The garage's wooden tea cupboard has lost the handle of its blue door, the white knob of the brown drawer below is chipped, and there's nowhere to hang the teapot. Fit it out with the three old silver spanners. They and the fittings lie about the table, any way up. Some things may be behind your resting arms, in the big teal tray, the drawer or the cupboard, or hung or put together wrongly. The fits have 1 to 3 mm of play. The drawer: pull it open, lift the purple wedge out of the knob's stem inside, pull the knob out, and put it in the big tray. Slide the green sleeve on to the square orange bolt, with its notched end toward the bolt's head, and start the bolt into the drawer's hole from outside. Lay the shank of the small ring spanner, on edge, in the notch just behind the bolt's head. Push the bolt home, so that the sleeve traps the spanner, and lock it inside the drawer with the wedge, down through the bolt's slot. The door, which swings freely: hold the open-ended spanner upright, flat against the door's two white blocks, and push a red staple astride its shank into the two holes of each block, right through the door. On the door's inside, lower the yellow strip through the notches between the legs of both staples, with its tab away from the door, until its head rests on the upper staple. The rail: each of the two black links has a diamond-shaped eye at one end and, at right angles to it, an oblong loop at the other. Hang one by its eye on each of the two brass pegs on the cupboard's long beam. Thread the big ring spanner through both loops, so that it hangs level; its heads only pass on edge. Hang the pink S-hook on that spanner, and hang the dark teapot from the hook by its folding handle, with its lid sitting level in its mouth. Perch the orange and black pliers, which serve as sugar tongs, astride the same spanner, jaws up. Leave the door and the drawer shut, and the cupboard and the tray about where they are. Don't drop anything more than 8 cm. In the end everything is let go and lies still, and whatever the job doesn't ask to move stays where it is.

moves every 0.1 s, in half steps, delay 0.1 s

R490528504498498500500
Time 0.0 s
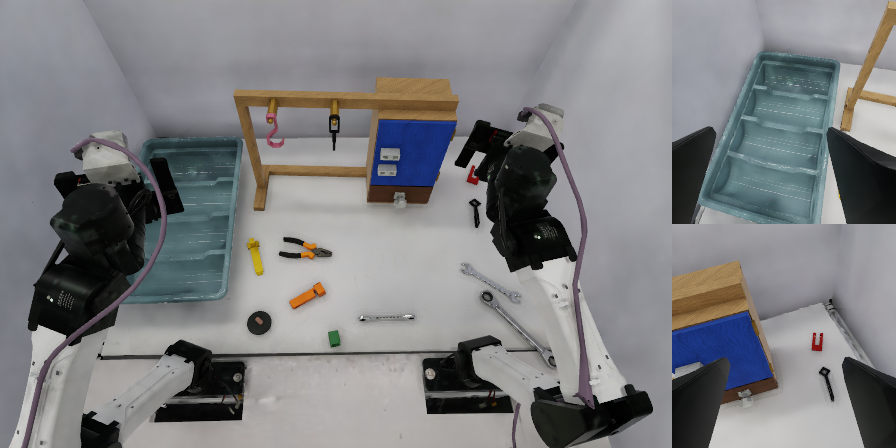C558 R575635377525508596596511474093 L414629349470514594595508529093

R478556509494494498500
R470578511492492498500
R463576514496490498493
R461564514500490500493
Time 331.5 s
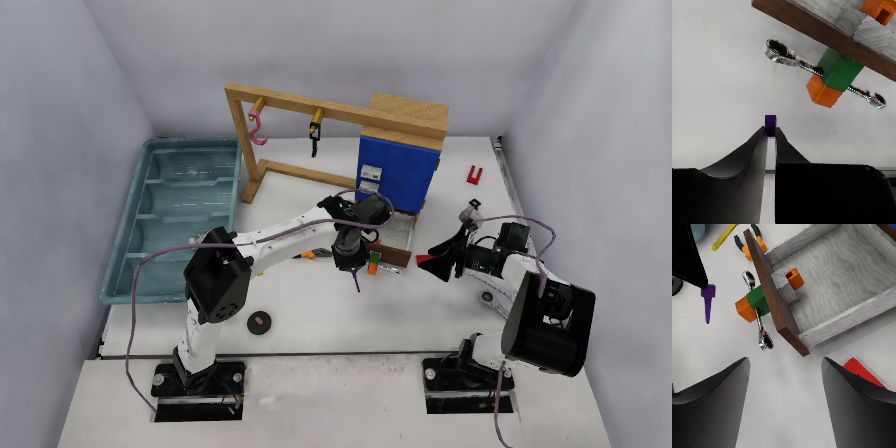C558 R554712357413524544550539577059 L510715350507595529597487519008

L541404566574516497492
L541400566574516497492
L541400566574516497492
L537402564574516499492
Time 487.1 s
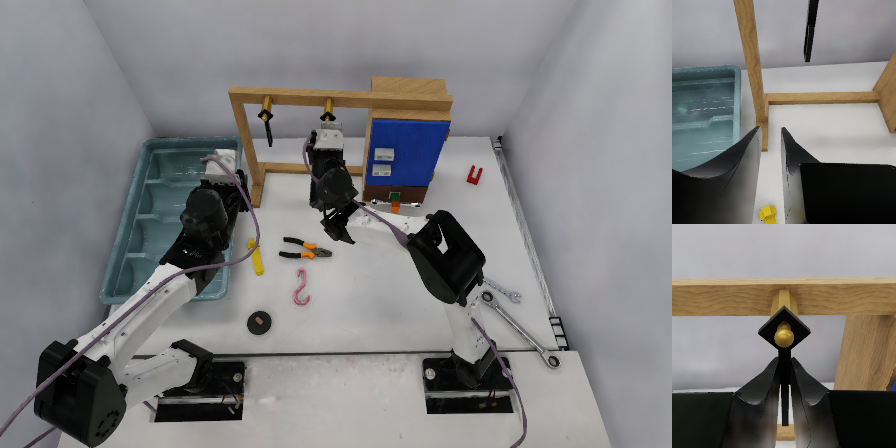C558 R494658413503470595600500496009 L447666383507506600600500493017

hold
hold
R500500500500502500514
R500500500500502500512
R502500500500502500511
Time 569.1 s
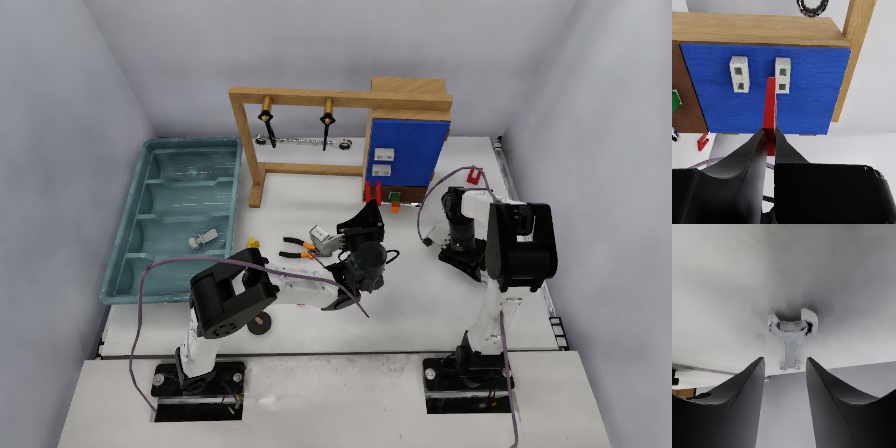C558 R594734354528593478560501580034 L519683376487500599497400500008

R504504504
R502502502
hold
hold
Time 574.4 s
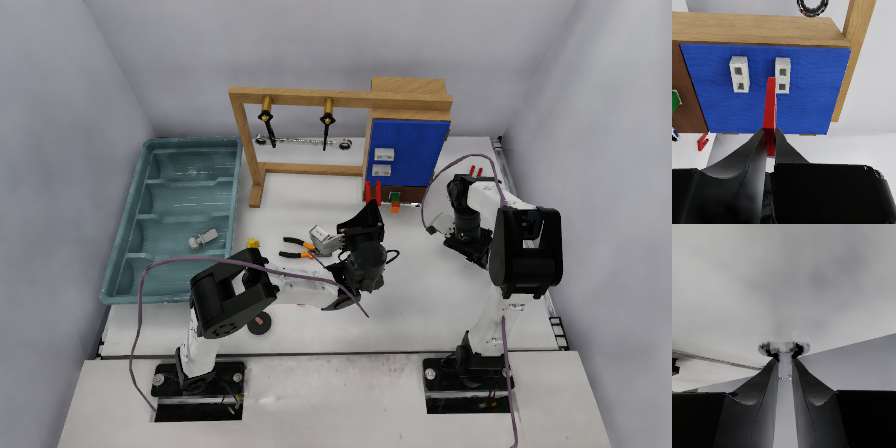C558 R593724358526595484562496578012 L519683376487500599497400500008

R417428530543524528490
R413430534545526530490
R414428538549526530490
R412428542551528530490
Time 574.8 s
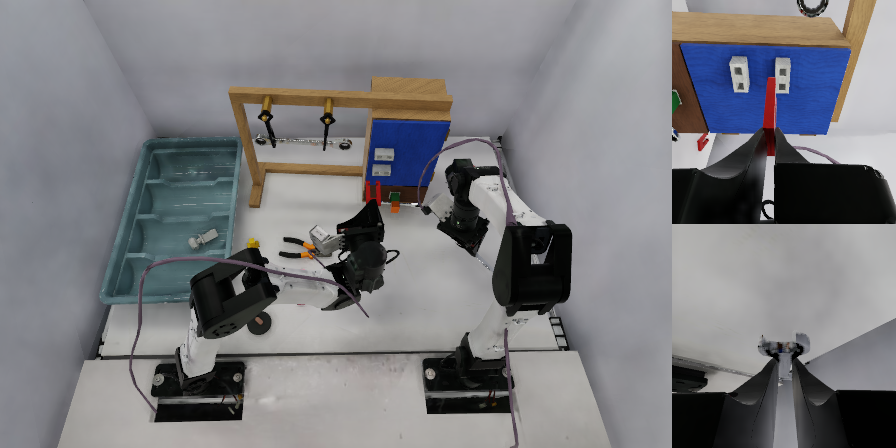C558 R584714362517599500570488571012 L519683376487500599497400500008

R412426544552528532490
R412424550554528532490
R413422558558528533490
R411420562560528533490
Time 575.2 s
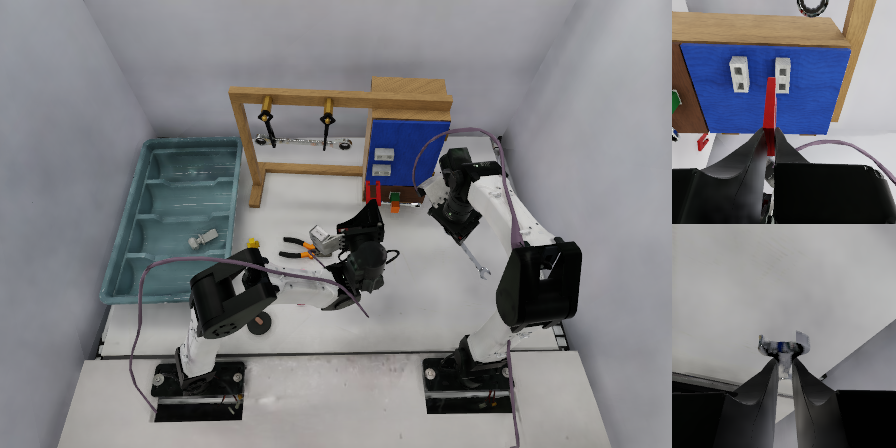C558 R573705366508598517578483560012 L519683376487500599497400500008

R411416566562528535490
R411412570564528535490
R411408572566528535490
R411402572566528537490
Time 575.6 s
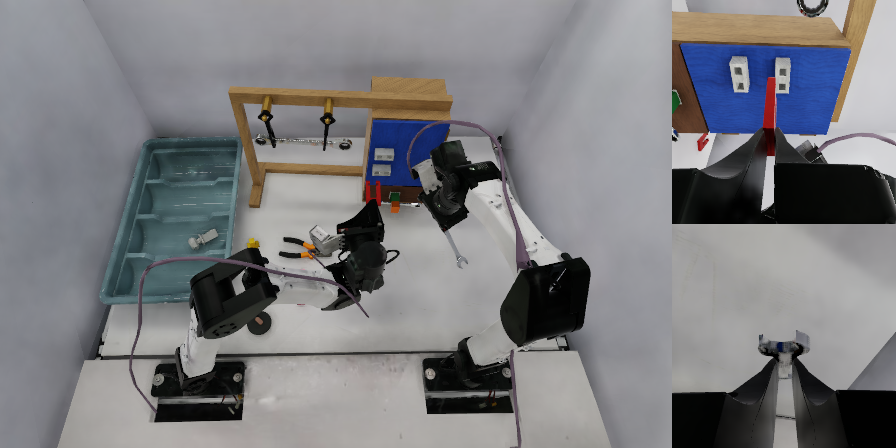C558 R563697371501593537586480546011 L519683376487500599497400500008

R413396574568530535490
R418392578568530535490
R420388578570532535490
R422382578572532537490
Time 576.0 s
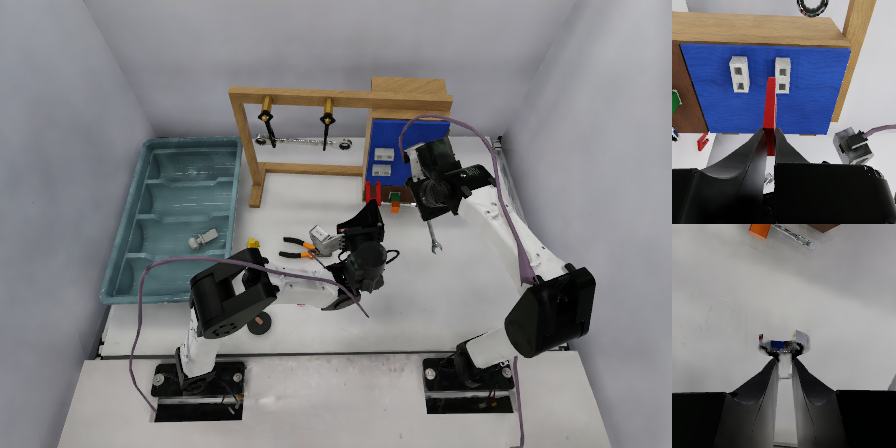C558 R551690377497583555593481533011 L519683376487500599497400500008

R422378578574532537490
R421370576574532539490
R423366576574532539490
R425362576576534541490
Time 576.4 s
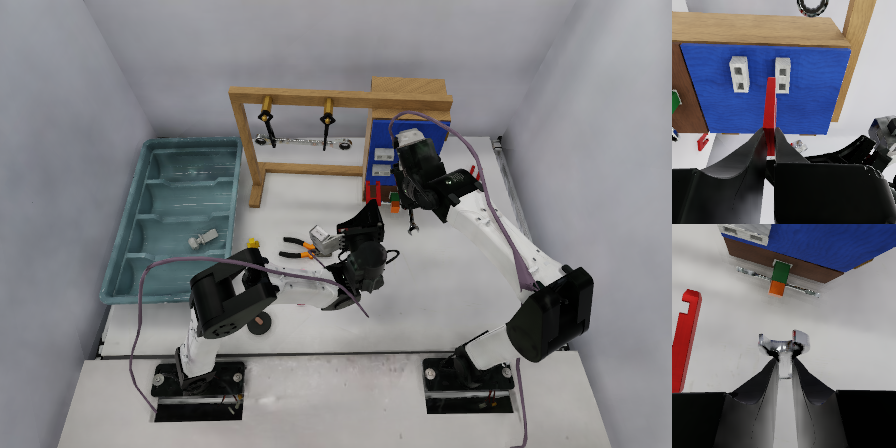C558 R540682383497569573597484519011 L519683376487500599497400500008

R433370577572532539490
R440384579566530537490
R457410574552522532490
R473428565539516526490
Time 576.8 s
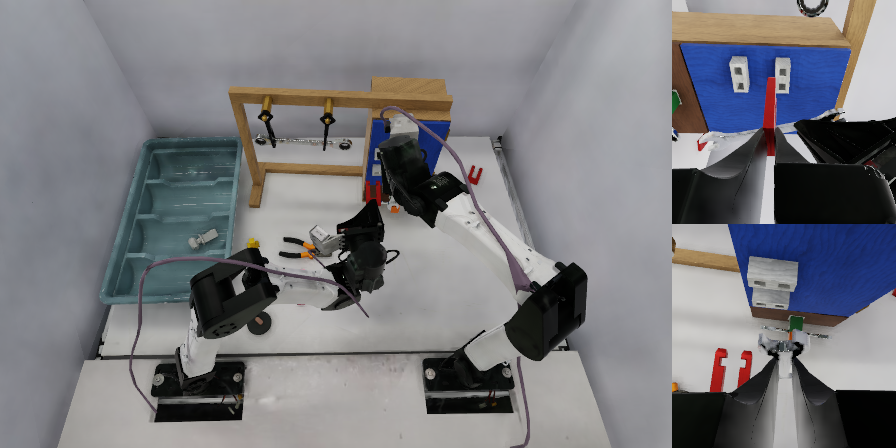C558 R531672391500550587599491505011 L519683376487500599497400500008

R484438553531510523490
R488440545527508519490
R488444543527506519490
R490448543525506517490
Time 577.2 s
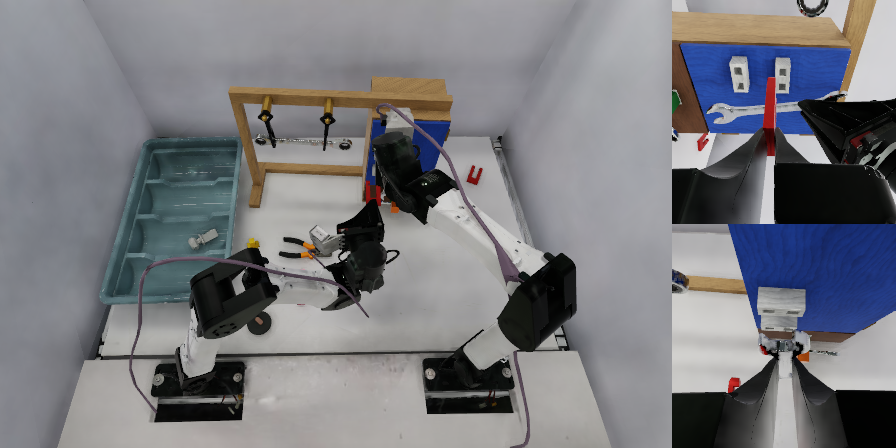C558 R529671395501545589600493502011 L519683376487500599497400500008

R492450542523506517490
R492450536523504515490
R491446530523504515490
R491444524523502515490
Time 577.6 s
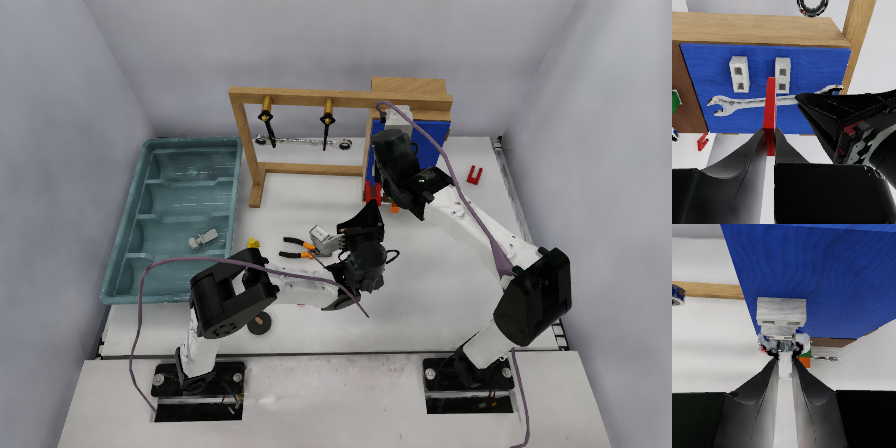C558 R529672398502545589600494500011 L519683376487500599497400500008

R491444524523502515490
R491444524523502515490
R491446522523502515490
R491446522523502515490
R491446522523502515490
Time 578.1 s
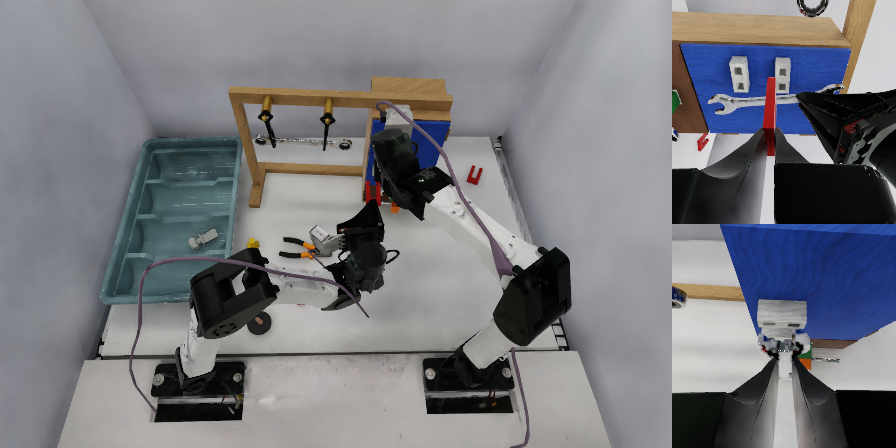C558 R529671398502544590600494500011 L519683376487500599497400500008

R493448522521502515490
R493448522521502515490
R493448520521502515490
R491448520521502515490
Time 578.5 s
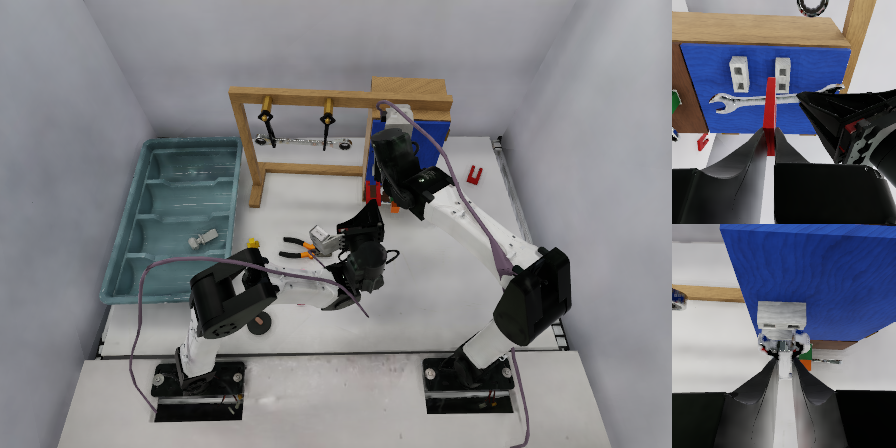C558 R529671399502544590600495500011 L519683376487500599497400500008

R491448520521502515490
R491448520521502515490
R491448520521502515490
R491448520521502515490
R491448520521502515490
R491450518521502513490
R493456516519502511490
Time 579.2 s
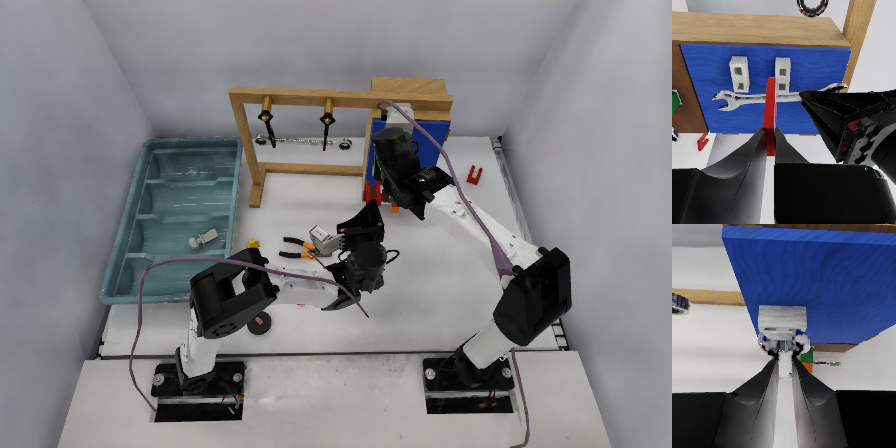C558 R529670399502542591600496500011 L519683376487500599497400500008

R495466512514502509490
R498472508510502508490
R498476506508502506490
R498476506508502506490
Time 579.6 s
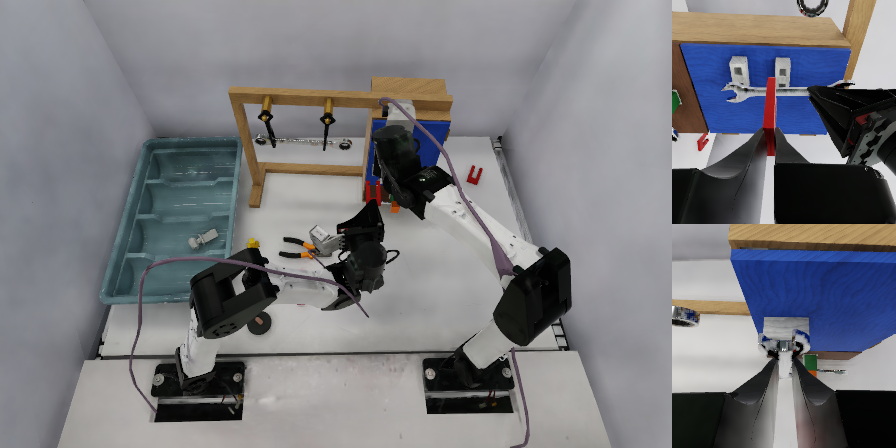C558 R528668401501539592600498500011 L519683376487500599497400500008

R498478506508502506490
R500482504508502506490
R500484504506502504490
R500484504506502504490
R500482510506500504490
R503482516506500504490
R501482516506500504490
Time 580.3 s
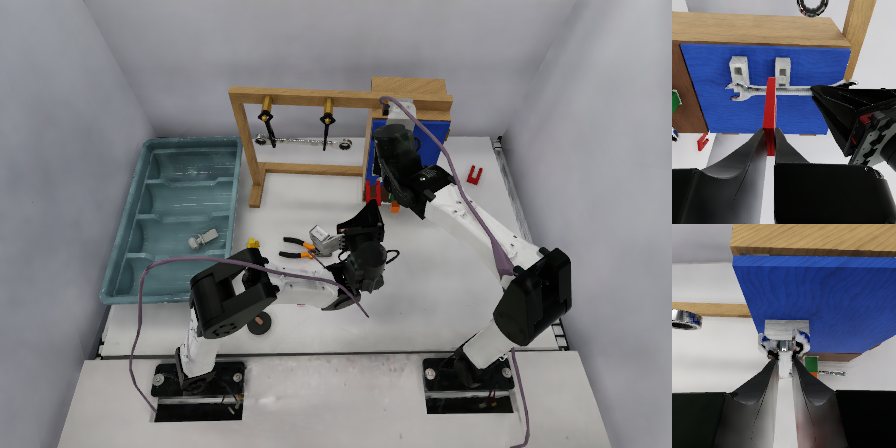C558 R528666401501538592600499499011 L519683376487500599497400500008

R499486520506498504490
R493492520504496502490
R493494518504496502490
R491492520504494502490
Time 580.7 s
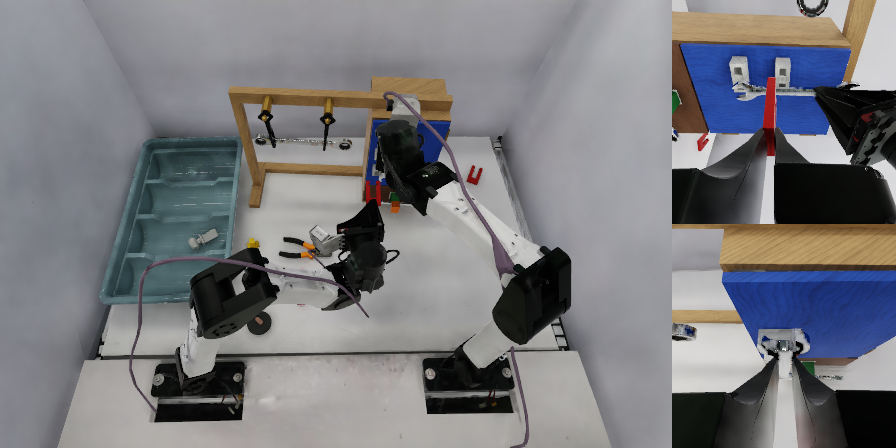C558 R530665403503537593600500497011 L519683376487500599497400500008

R491490520504492502490
R489490521506492502490
R489490517506492500490
R486492511504492500490
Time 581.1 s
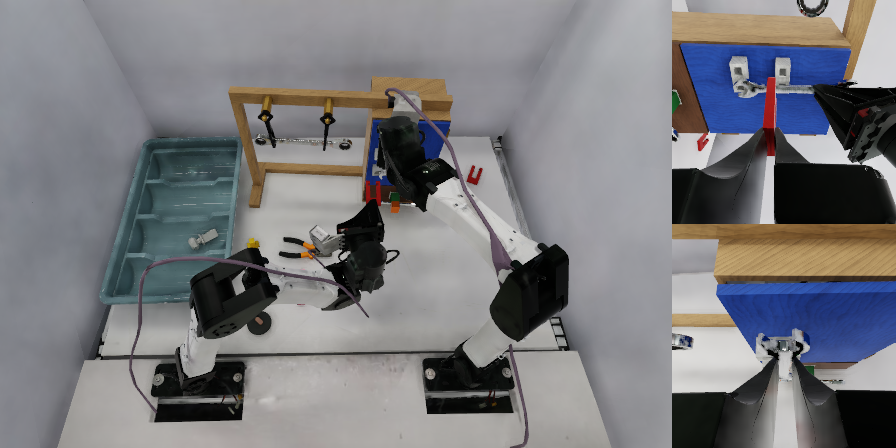C558 R530665405503537593600500497011 L519683376487500599497400500008

R486492509504492500490
R486492509504494500490
R488494507504494500490
R488494507504494500490
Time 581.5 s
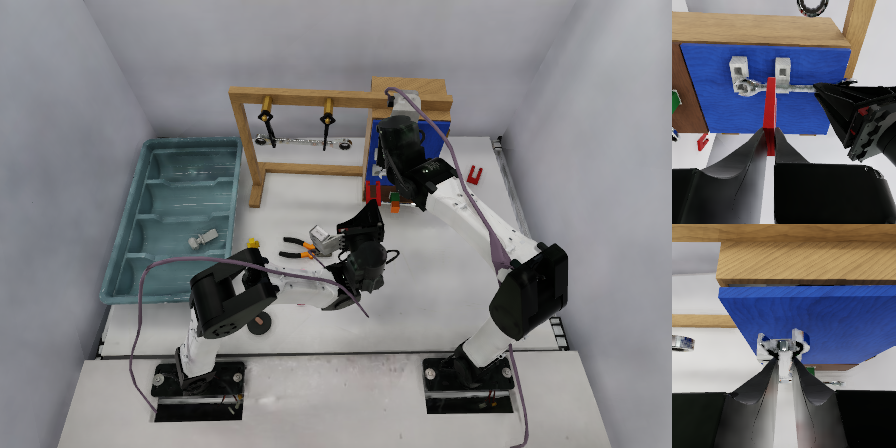C558 R530665405502537593600500498011 L519683376487500599497400500008

R488494507504494500490
R488494507504494500490
R488494507504494500490
R488494507504494500490
R488494507504494500490
R490494506504494500490
R492494504
R494496502
hold
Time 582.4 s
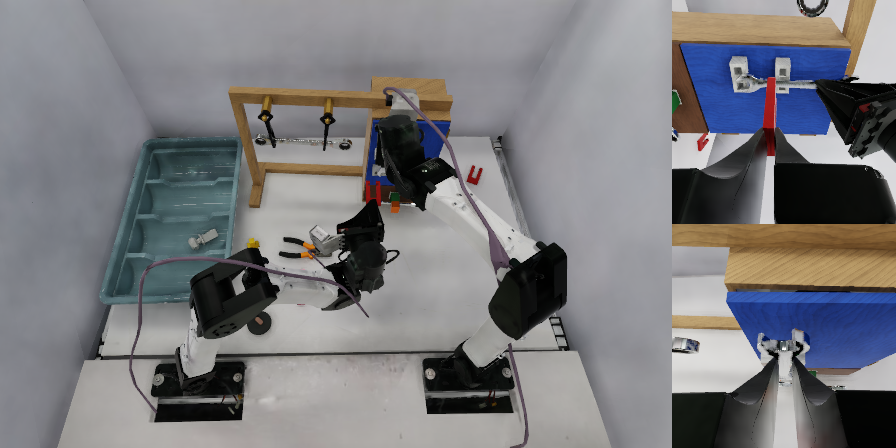C558 R529664406500536593600500500011 L519683376487500599497400500008

hold
hold
hold
hold
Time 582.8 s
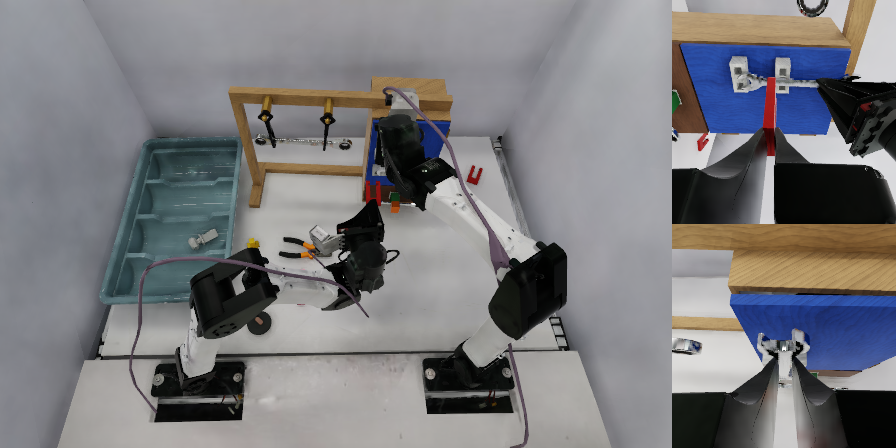C558 R529664406500535594600500500011 L519683376487500599497400500008

hold
L513494515
L521490527
R502504498 L528488535
L517496529
L513504527496500506493
